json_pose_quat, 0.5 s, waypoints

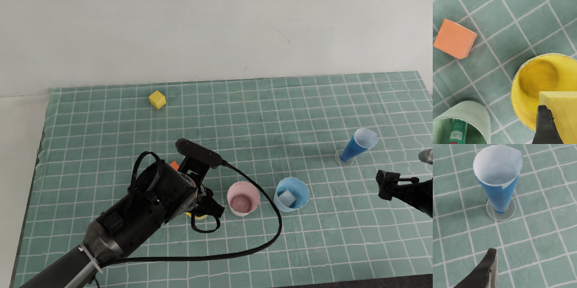R 236 -358 174, 61 -19 -77, -27 -96 2, 100. L 245 73 139, 20 -12 -97, -51 -86 0, 28. Camera 95 41 694, 43 -3 -90, -7 -100 0
{"right": {"position": [0.236, -0.358, 0.174], "rotation": [0.055, 0.932, -0.123, 0.337], "gripper": 0.100}, "left": {"position": [0.245, 0.073, 0.139], "rotation": [0.032, 0.957, -0.263, 0.115], "gripper": 0.028}}

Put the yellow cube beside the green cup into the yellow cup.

{"left": {"position": [0.253, 0.070, 0.081], "rotation": [0.034, 0.958, -0.262, 0.113], "gripper": 0.025}}
